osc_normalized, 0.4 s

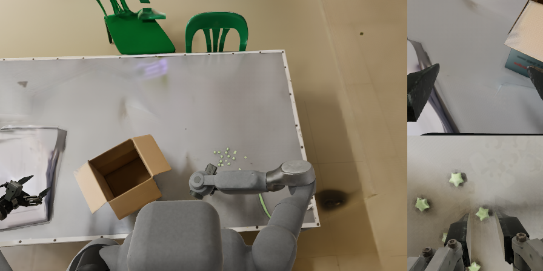R 334 -68 27, 15 -7 -99, -44 -90 0, 27. L 305 582 274, 71 -38 -59, -49 -87 -3, 88. Camera -1 -36 1453, 39 -1 -92, 0 -100 1

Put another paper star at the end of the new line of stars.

[0.597, -0.145, 0.087, 0.043, 0.058, -0.456, 0.37, 0.000, 0.000, 0.000, 0.000, 0.000, 0.000, -1.00]
